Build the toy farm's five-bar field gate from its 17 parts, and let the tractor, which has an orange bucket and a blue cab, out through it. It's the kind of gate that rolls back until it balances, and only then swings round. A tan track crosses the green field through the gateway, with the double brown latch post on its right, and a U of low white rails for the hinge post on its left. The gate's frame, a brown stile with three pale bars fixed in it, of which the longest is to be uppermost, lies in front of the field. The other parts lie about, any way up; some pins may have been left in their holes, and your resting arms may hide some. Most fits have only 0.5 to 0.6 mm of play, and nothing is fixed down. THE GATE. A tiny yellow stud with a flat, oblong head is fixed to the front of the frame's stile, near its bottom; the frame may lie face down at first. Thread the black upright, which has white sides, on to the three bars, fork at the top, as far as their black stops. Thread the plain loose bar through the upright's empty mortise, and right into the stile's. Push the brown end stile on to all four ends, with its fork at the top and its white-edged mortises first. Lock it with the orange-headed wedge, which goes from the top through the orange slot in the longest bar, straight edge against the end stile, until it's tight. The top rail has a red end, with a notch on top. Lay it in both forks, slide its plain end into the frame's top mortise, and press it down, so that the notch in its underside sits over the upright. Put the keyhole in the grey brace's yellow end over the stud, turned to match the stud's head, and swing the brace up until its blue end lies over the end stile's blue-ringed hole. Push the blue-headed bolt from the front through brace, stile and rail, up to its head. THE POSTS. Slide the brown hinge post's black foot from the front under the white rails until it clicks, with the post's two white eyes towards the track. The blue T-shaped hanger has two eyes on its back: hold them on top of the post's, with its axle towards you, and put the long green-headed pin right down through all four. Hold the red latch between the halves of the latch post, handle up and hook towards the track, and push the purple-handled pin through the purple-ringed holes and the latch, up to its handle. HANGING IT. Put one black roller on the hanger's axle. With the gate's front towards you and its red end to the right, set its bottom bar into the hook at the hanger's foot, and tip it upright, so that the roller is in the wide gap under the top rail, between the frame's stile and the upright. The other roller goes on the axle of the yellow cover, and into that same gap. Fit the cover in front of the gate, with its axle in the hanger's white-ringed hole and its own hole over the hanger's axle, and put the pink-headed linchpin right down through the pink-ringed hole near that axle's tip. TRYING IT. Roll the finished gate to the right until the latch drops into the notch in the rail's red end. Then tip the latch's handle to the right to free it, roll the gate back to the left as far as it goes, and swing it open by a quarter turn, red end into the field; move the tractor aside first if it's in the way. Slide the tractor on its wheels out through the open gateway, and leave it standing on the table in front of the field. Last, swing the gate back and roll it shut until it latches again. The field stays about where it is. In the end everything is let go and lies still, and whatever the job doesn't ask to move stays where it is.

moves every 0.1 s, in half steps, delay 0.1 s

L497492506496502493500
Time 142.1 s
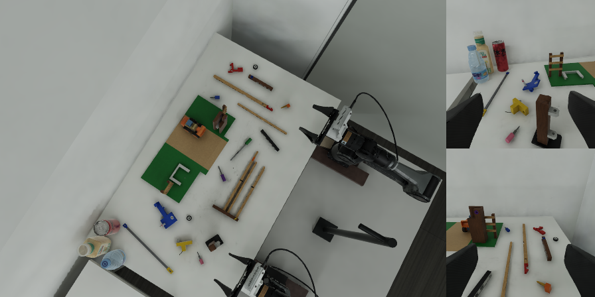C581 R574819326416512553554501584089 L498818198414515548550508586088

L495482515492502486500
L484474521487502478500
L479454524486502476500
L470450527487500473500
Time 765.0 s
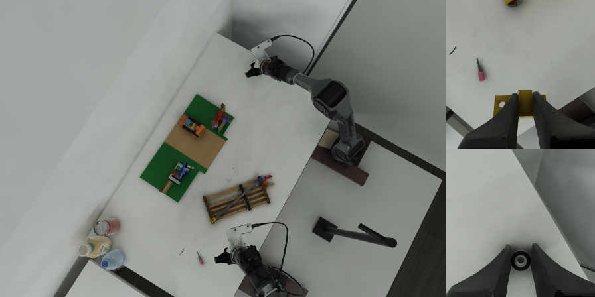C581 R532862392476587543586498551019 L505836208477597495595523521013

L466488518487556529490
L468492521493540523490
L471496522497526518490
L472498523501516513490
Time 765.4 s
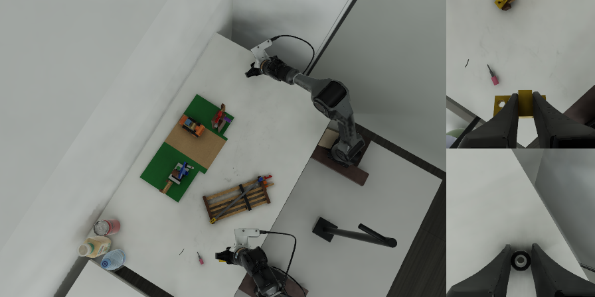C581 R532862392476587543586498551019 L505835207469595495595531498013

L472498523500512512490
L470498524502512511490
L470498524502512511490
L476498523501510509490
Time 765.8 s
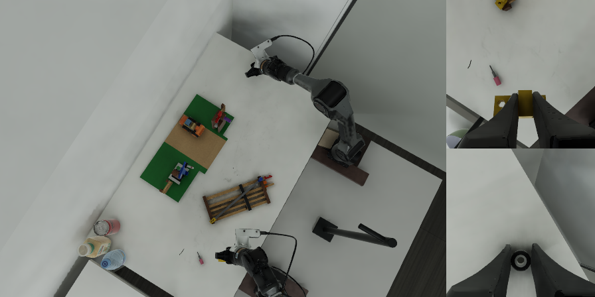C581 R532862392476587543586498551019 L504835207467594496594533495013

L482498517501504506490
L489496513
L494496510
L499496505
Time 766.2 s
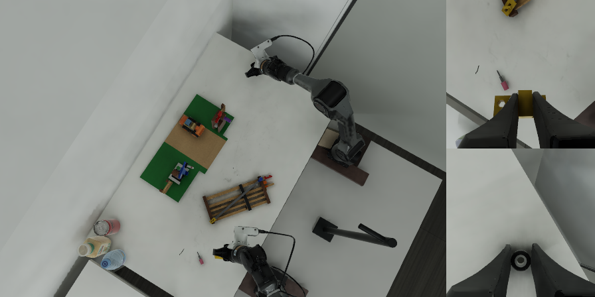C581 R532862392476587543586498551019 L501835209464593496593535492013

hold
hold
hold
hold
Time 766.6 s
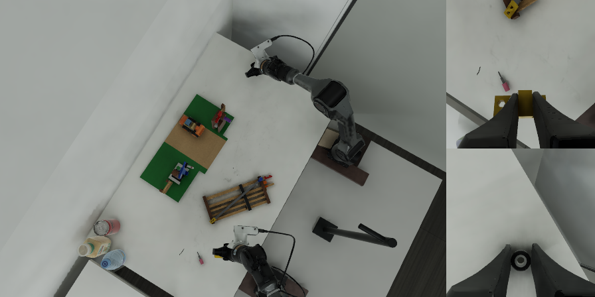C581 R532862392476587543586498551019 L501835210464593497593536493013

L497496499497516506490
L496492500491530512490
L494488501487542517490
L496488500483546519490
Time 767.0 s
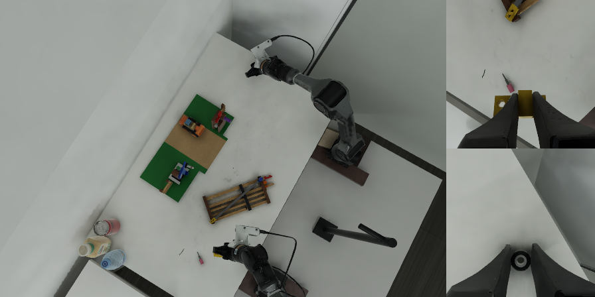C581 R532862392476587543586498551019 L501834211460592498591539484013

L496488500483548519490
L494488501483548519490
L495488503482548520490
L496488505483548522490
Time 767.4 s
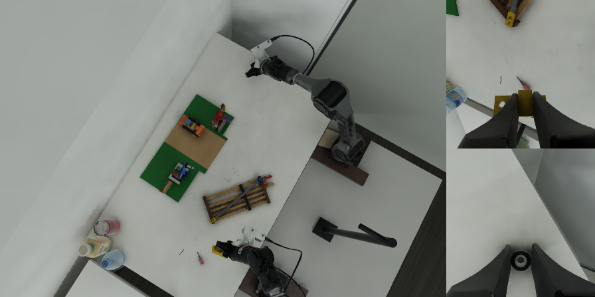C581 R532862392476587543586498551019 L500831212452587503579545459013

L494488506483546522490
L494486506483546522490
L494486510481546523490
L495486512482548525490
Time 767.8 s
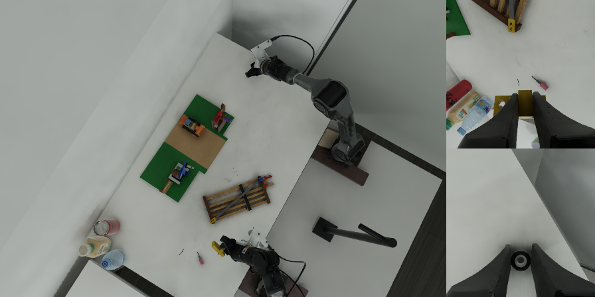C581 R532862392476587543586498551019 L500829214444582509561548437013

L495486512482546525490
L498486513483546526490
L499484514483546526490
L500484516481546527490
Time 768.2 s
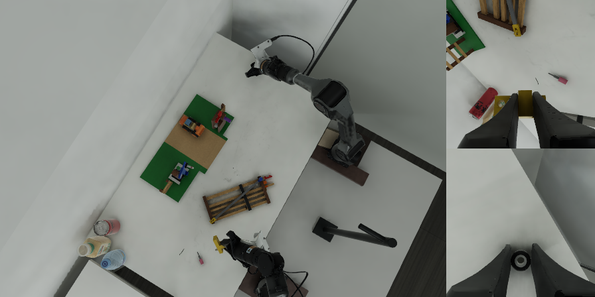C581 R532862392476587543586498551019 L500827217438576517537548421013

L499484519481546527490
L501484518482546529490
R498484492498502501490 L502484520482546529490
R497468483496502500490 L505484520482546529490
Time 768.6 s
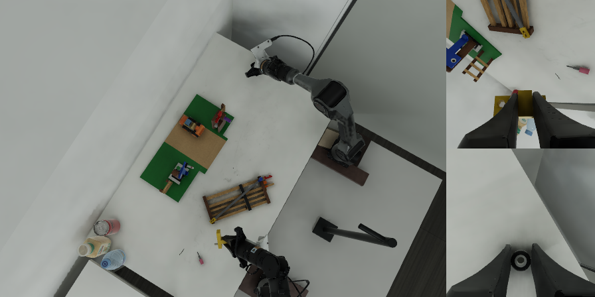C581 R532862392476587543586498551019 L502824220434570528510544411014

R488460460488510507490 L505484520482544529490
R476456440483516515490 L507486519485542530490
R475464445484516516490 L504490514486532524490
R477472437481520516490 L505490513488528523490
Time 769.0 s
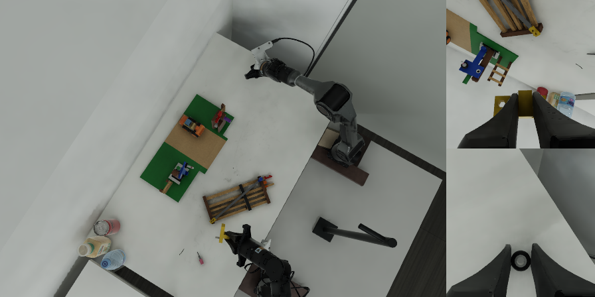C581 R531857386476589539588503547019 L503822224433564538484538409014

R477474430479520515490 L505490513488528523490
R479472424477522516490 L506490515488528523490
R478472420474522515490 L506490515489530525490
R478474415472522516490 L508488514489530525490
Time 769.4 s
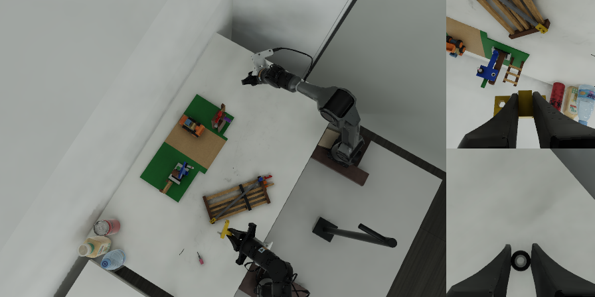C581 R528853374474591532592513536019 L506821227434560545467531411014

R480476414471522515490 L508488514489530525490
R483478412470520513490 L511490514489530525490
R485480411472520512490 L512492516489530525490
R487480410471520510490 L514492515490530527490
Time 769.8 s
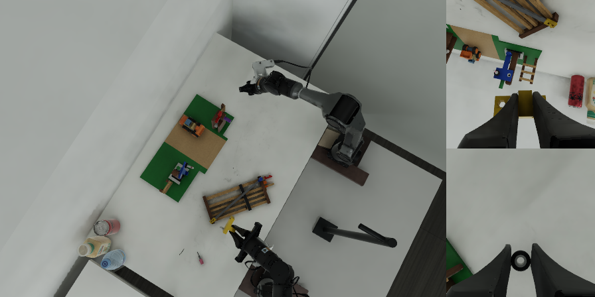C581 R525848360471593522594524523019 L508820230437556553451524416014

R491488438479516508490 L506492510492520521490
R494488439478514506490 L507492508492520521490
R495488429475514505490 L508492509493522523490
R497484416471518506490 L513492513492526526490
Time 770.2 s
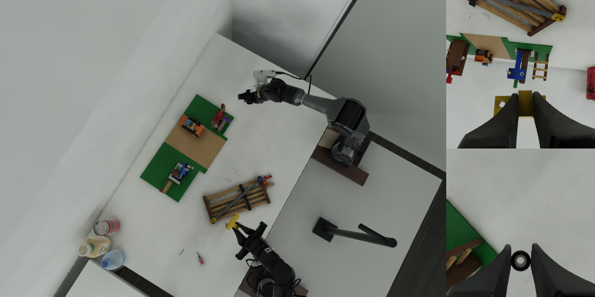C581 R523845349469594515595529513019 L511819232439553559439517423014

R496490435477514504490 L508494509493520520490
R497492432474514504490 L510494508493520520490
R499490424472514503490 L512494509493522523490
R504488412468516500490 L515494510492526526490
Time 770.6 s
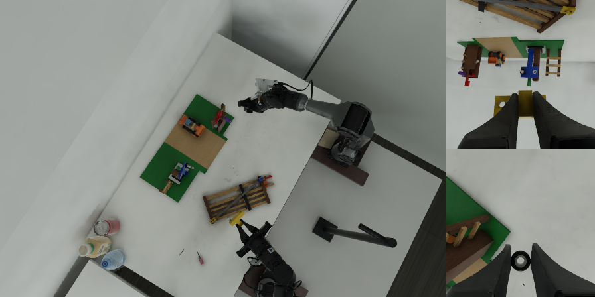C581 R523841338467594506594533503019 L514818235444550566429511431014

R501492430475512501490 L509494507493520523490
R505492430474512499490 L511494507494520522490
R508492423471512498490 L514496508494522525490
R510488411466514497490 L518496510495526526490
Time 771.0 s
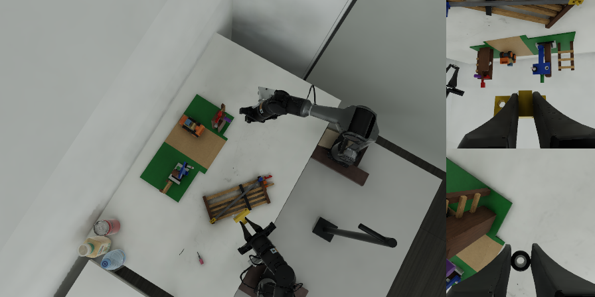C581 R524838327466594497594534493019 L517818236448548571420503440014

R507494429471512498490 L511496507494520522490
R510494427470512497490 L513496506494520522490
R513492420468512493490 L516496507494522525490
R518488408465512493490 L520496507495524526490
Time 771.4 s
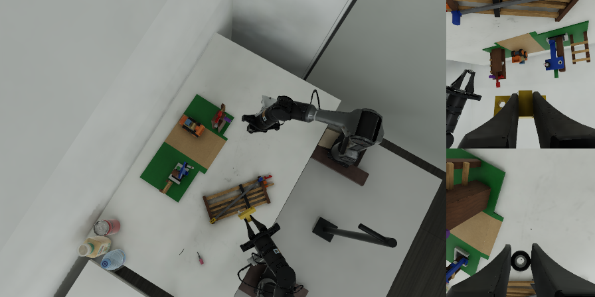C581 R525835316465593488593533483019 L521818238454545576413495450014

R514494425470510492490 L512496505495518524490
R517494427470510492490 L514498504497518523490
R521492421466510490490 L516498504496522525490
R525488409463510489490 L522500506495524526490
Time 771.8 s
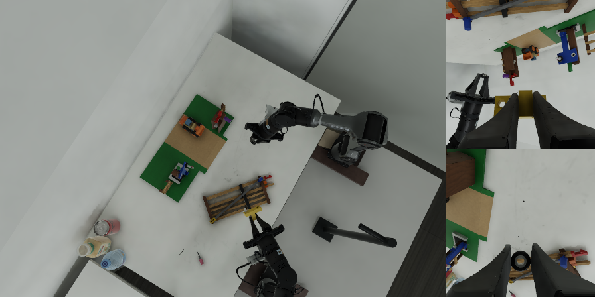C581 R528831305465591478592529474019 L525818240460543581409488461014

R521492425469508490490 L515498505497518523490
R524492426470508488490 L514500504497518523490
R527490419466508485490 L518500503498520524490
R532488409462508483490 L523502503497524527490
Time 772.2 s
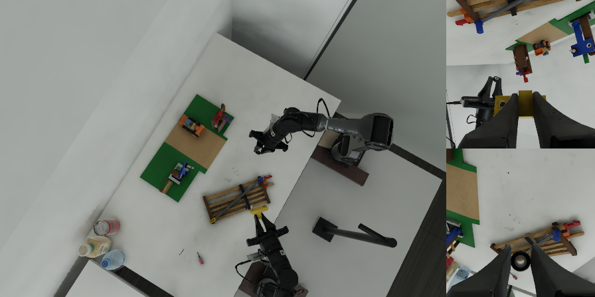C581 R531828295466589469592523467019 L530819241467542585406480473014

R527492424468506484490 L515500503497518523490
R531490426467506483490 L514500501497518523490
R535488421466506481490 L517502502498520524490
R542484410462506478490 L523504500497524527490
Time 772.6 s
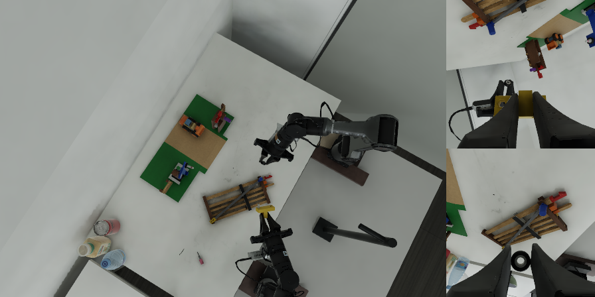C581 R535825286468586461591516462019 L534819241473541587405474483014

R534490427467506480490 L514502501500518523490
R536488428466504478490 L515502498499518522490
R542486422465504476490 L517504497500520523490
R550480412461504474490 L524506497499524526490
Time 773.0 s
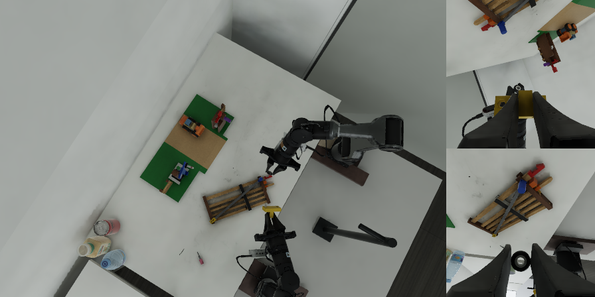C581 R541821276471582450590506458019 L540820242483540590406466497014

R539486428467504475490 L515504498500516523490
R538486434469502474490 L512504497501514521490
R535488438470500476490 L508504498499512519490
R537488437470500476490 L505506497501512521490
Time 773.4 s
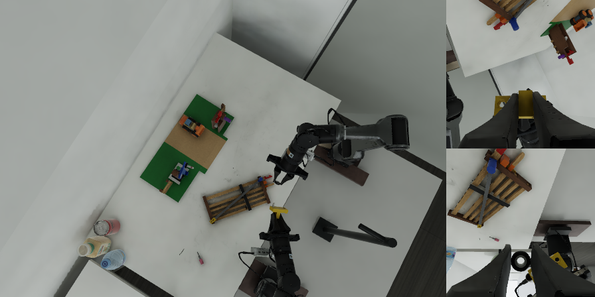C581 R547817267475578442590495456019 L545821241491540591409459509014

R533490441472500477490 L505504497499512519490
R522494455478500478490 L498502497502506515490
R511500459480500482490 L496500498501504513490
R503504459484500484490 L492500498503502512490
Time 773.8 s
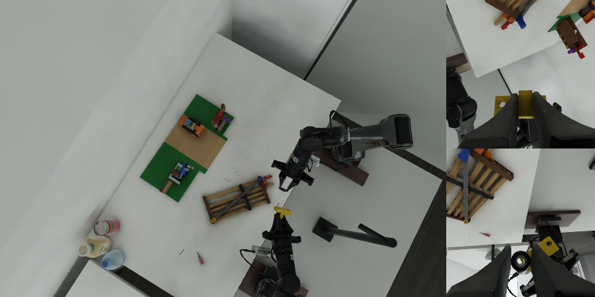C581 R551815262478575437589489456019 L547822241496541591412455516014

R498504457484502484490 L492500498503502512490
R495506459485502486490 L492500498503500512490
R489506462485504486490 L490500499503500512490
R489508469486504488490 L492502498501502513490
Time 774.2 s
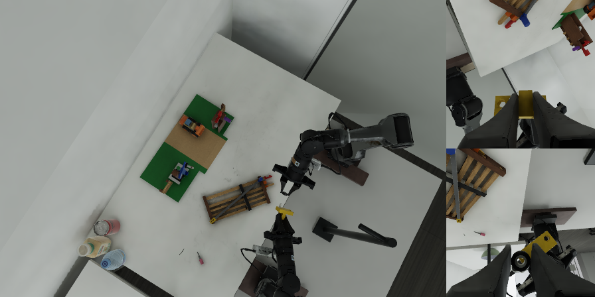C581 R552815258480574436589487457019 L549823241499541591413454520014

R492508475486504488490 L492504498502504515490
R492508479487502487490 L493502500502502515490
R495508480486502485490 L488500500503500512490
R495508480487502487490 L484498500503496510490
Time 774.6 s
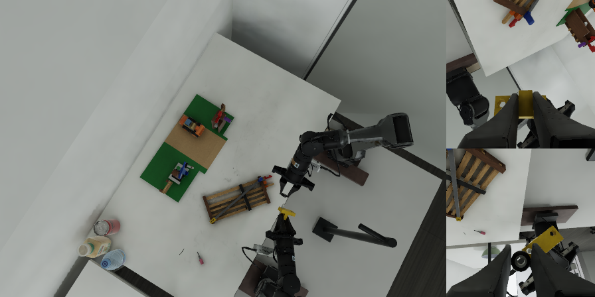C581 R551815257479573435589487457019 L551824240502541591415452523014

R495508480487502487490 L482498501503494510490
R497504483488502488490 L482498501503494510490
R500500488493500492490 L479498501503494510490
R500498493 L479498501502494508490
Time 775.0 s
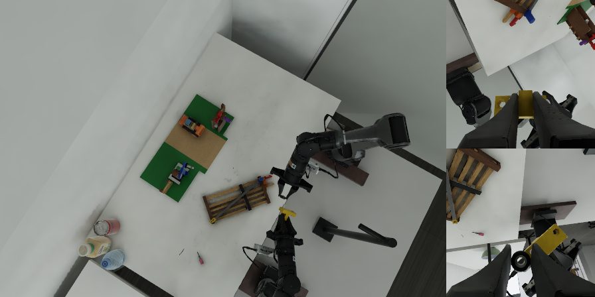C581 R550816255482572433588481456019 L551824240502541591416451524014

R501498497 L485498502501494506490
R502496496 L489498502
R502496499 L493498500
hold
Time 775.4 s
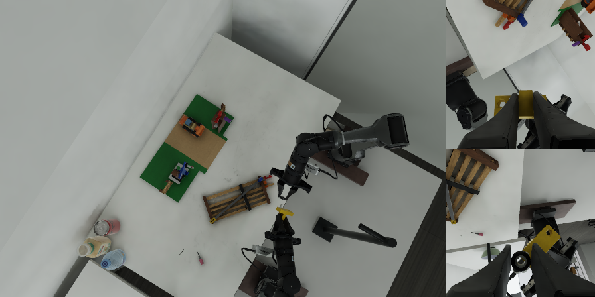C581 R550816255482571432587479456019 L549823240499540592417448521014

hold
hold
hold
hold
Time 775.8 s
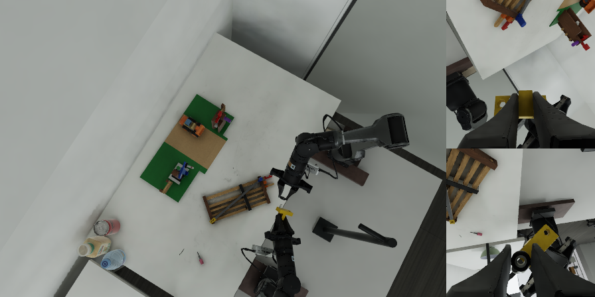C581 R550816255483571432588479456019 L549823240498539592418447521014

hold
hold
R500502496
R499504491
R500506488
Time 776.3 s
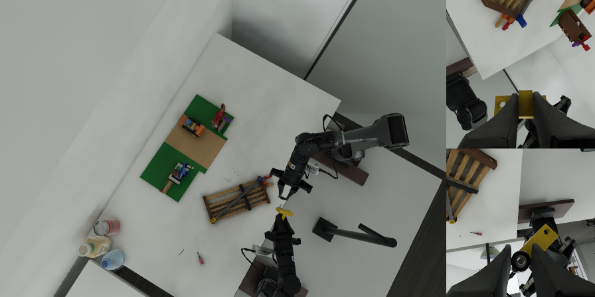C581 R551816254483571432588479457019 L549823240498540592417448521014

R497506488
R496508489
R494508490
R494508494
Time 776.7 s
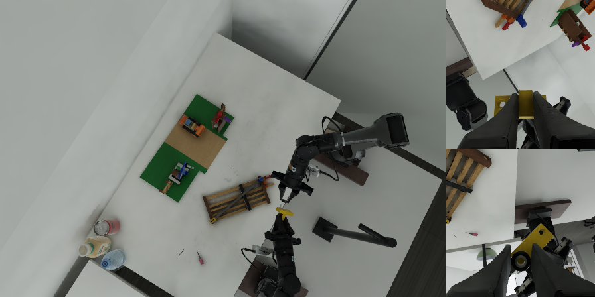C581 R552816252485571431588478458019 L549823240498540592417448521014

R495508499
R496506500
R496506500
R496506500
R496506500
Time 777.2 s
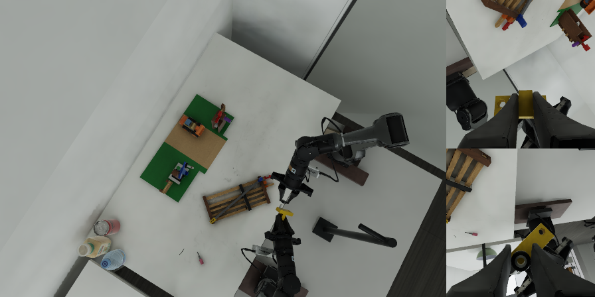C581 R551816252484571431588479458019 L549823240498540592417448521014

R496506500
R498506501
hold
hold
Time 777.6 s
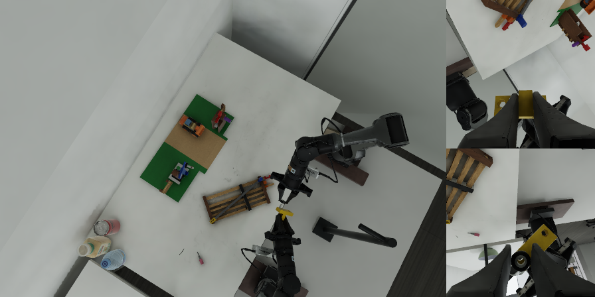C581 R551817252483571432588479457019 L549823240498540592417448521014

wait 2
R498500497
R499500494
R496502493
R495500491
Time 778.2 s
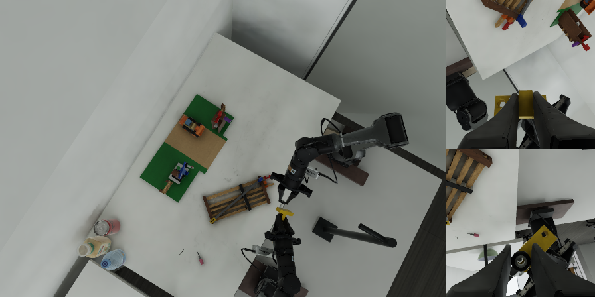C581 R551818251484571432588479457019 L549823240498540592417448521014

R496500493
R497498495
R496496498
R497496499
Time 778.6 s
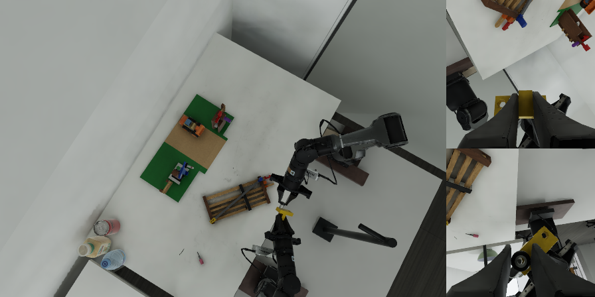C581 R551818250484571432588479457019 L549823240498540592417448521014

R497496499
R497496499
R497496499
R497496499
R497496499
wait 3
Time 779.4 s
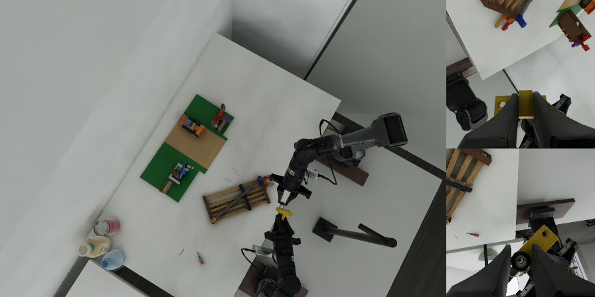C581 R550818250483571432588479457019 L549823240498540592417448521014

hold
hold
R499500498
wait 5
R499500498
R497502495
R498502492
